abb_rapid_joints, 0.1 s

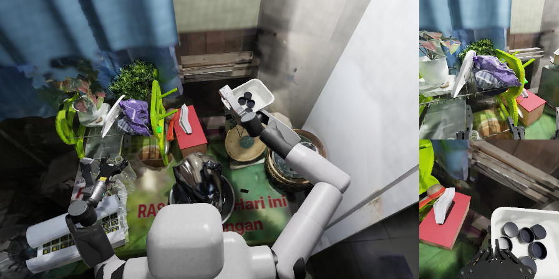R joints 93 45 -92 -85 89 40 -18, 663 -164 348, 78 20 -59, 41 -88 24, 3. L joints 7 13 -31 -127 -7 47 -43, 466 328 325, 94 -24 -25, -25 -97 -1, 70. Camera -83 -36 1239, 55 -3 -83, -8 -100 -2
T_ROB_R: MoveAbsJ [93.2,45.5,-92.0,-85.1,88.6,40.0,-18.1], vmax, fine, tool0;
T_ROB_R: g_MoveTo 2.9;
T_ROB_L: MoveAbsJ [6.7,13.4,-31.0,-126.9,-6.8,46.8,-42.6], vmax, fine, tool0;
T_ROB_L: g_MoveTo 70.4;

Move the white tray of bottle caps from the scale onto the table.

T_ROB_R: MoveAbsJ [93.5,45.4,-91.9,-85.0,88.8,40.3,-18.1], vmax, fine, tool0;
T_ROB_R: g_MoveTo 0.0;
